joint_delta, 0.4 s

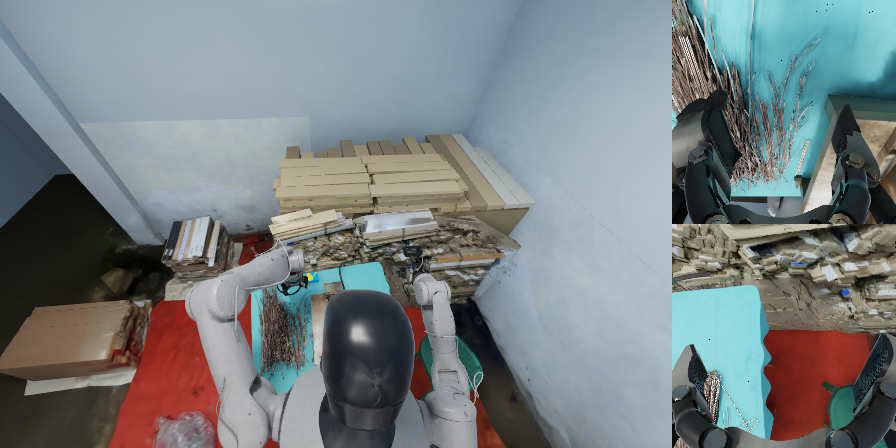R joints -52 -65 82 -113 -64 11 81, 557 -251 184, 81 12 -57, 13 -99 -2, 121. L joints -54 -68 65 -94 -81 34 -37, 466 222 119, 12 3 -99, 27 -96 0, 76. Camera -71 46 1128, 67 1 -74, 4 -100 2

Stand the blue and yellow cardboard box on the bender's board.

L573438470606487504509501
